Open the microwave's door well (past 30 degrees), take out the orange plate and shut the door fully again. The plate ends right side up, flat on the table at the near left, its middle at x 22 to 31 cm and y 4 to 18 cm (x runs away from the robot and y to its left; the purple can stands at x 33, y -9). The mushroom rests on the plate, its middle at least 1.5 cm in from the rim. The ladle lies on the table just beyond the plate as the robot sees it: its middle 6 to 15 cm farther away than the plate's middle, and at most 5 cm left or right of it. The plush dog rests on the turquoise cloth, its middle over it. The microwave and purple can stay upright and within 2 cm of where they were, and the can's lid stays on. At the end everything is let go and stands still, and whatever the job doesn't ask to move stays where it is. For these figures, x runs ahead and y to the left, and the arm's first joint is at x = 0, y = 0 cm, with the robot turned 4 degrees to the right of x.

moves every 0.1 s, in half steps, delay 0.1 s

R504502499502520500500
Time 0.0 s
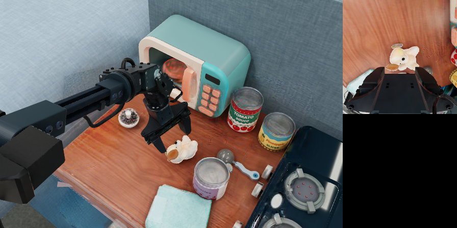C553 R499634334524597494421516441050

R504508499504540501500
R506508499504552501500
R506508497504558503500
R504510498506558503500
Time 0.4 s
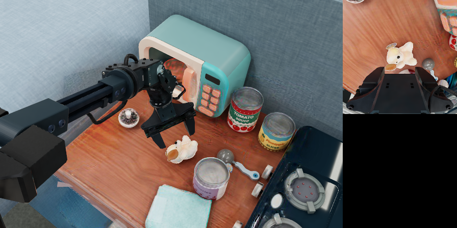C553 R500633334523597492407520468050

R504510498506560503500
R502510498506560503500
R504510498506560503500
R504510498507560505500
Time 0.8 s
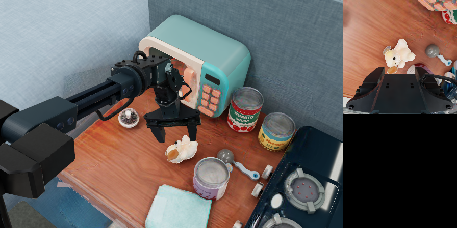C553 R501633334518598490403520513050

R504510499504558503500
R506510497504560503500
R504512498507560505500
R506510497506560503500
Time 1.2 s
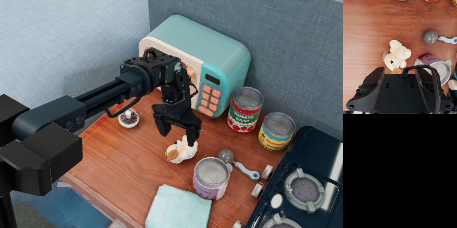C553 R502633335512599490418515556050

R506508499506560503500
R504510498504552503500
R502510498504544503500
R502508500504530501500
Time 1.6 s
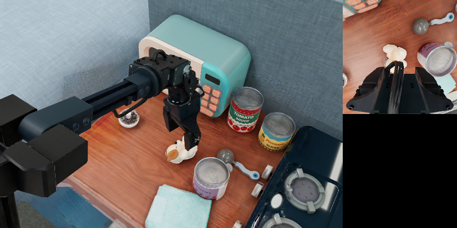C553 R503633335507599492447510584050

R502510500502518502500
R500510500500508502500
R500510498
R500508500
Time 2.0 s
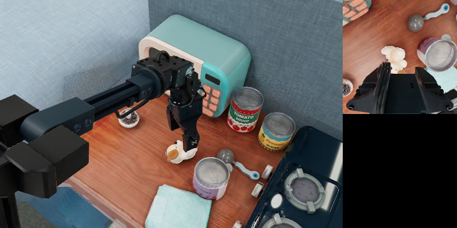C553 R503633334506600493458509590050

R498508500
R498510498
R498510498
R498508498
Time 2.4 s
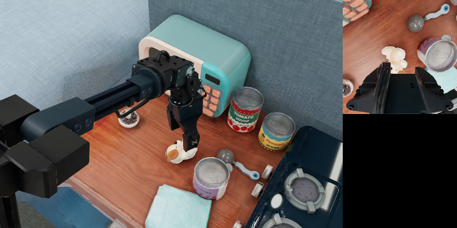C553 R504633335506600493458509590050

R500504500
hold
hold
hold
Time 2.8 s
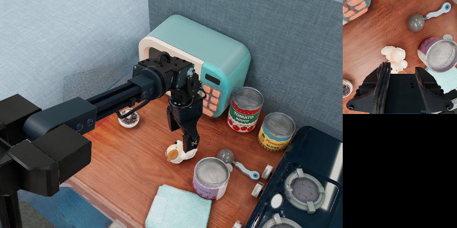C553 R503634335505600493458509590050

hold
R494512497498500502500
R487526494
R491550495498498500500
R496568497
R496562497
R496550497
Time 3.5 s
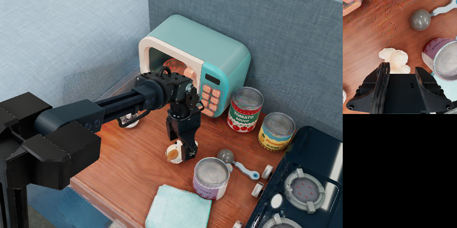C553 R503643334504600493458508590050

R498530500
R498516500
R496508499498498500460
R498502500498498500460
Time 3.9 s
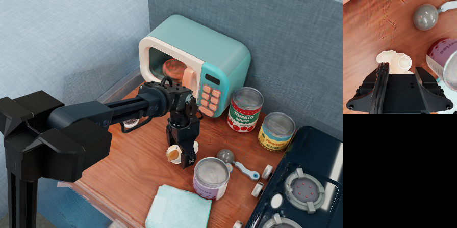C553 R503649334503600492458509590044

R498502502498498500462
R496504501500498500462
R498502500500498498463
R502474502502498498490
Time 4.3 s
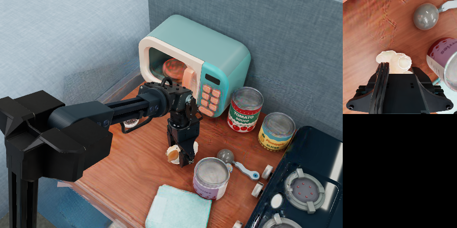C553 R503649334503600492458509590038

R506446503504496498490
R506430501
R506424499
R506420497
R506422497
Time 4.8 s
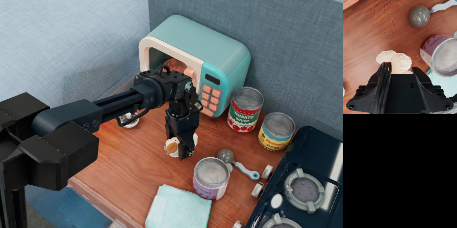C553 R502639333503599490456510589038

R506450499
R506476501
R504490498
R504492498
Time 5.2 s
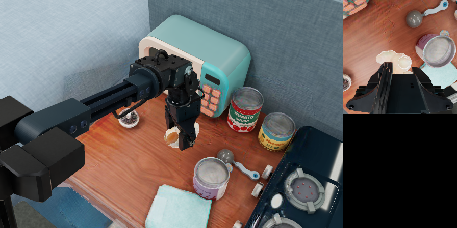C553 R502632333504600491456509589038

R504492498
R504492499
R502494500
R502496500
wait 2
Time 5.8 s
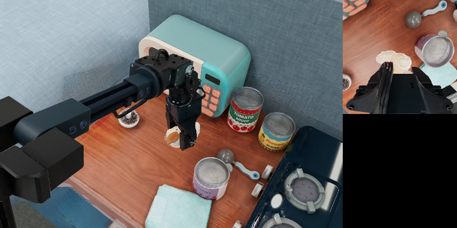C553 R503631333504600492456509589038

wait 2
R498502468
R498506436
R500502407
R501498395
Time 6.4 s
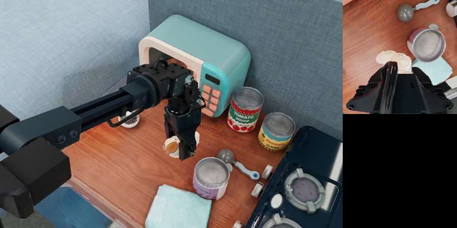C553 R502631325503600491455509589038

R500496391
R502496391
R501538415500506500490
R500580439496506502490
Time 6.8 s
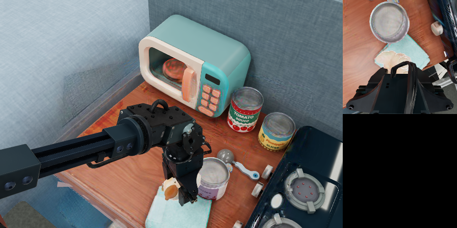C553 R502631305504600492455509589038

R496582466494504503490
R494570487497504504490
R496544497
R496526497
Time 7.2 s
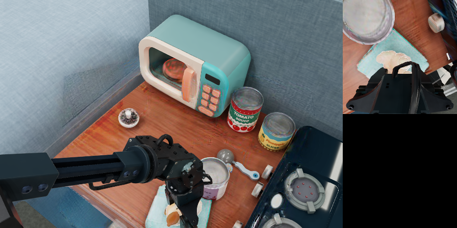C553 R502643300504600492456509590038

R496514497498502500514
R496510497498502500513
R496508497498500500510
R498508496
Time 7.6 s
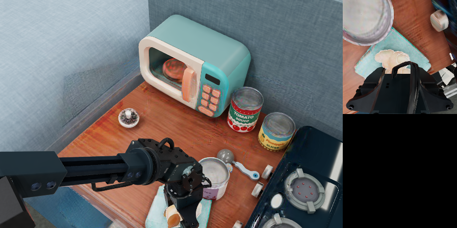C553 R502645300503600492458509590048

R498508496
R498508498
R496506499
hold
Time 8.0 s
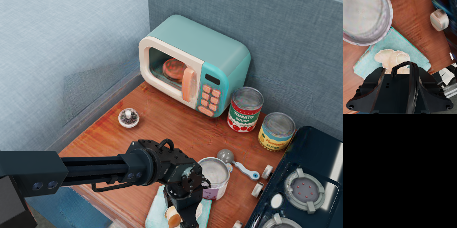C553 R502646300503600492458509590049

hold
hold
hold
R502460502502498498500
R507418505505498495500
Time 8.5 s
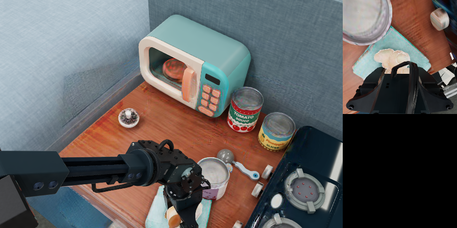C553 R501646299502600491458509590049

R493410527506488497486
R487414554508480497486
R465462585506466503492
R451500605505456505500
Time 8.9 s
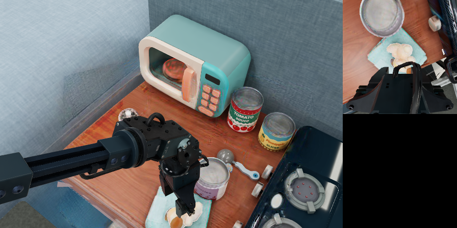C553 R499632305504600492449509586036

R440514613503452508500
R438514611501452508500
R438510613503452506500
R438510613503452506500
